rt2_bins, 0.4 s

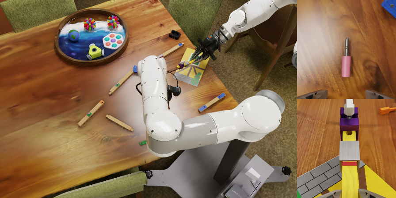R 439 -111 80, 25 77 -58, 96 -28 4, 12. L 344 197 102, -19 -18 -97, -68 73 0, 30. Camera -33 693 1204, 36 -36 -86, -71 -70 0

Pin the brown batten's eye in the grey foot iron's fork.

0 128 128 128 128 128 128 255 127 126 114 128 127 128 163
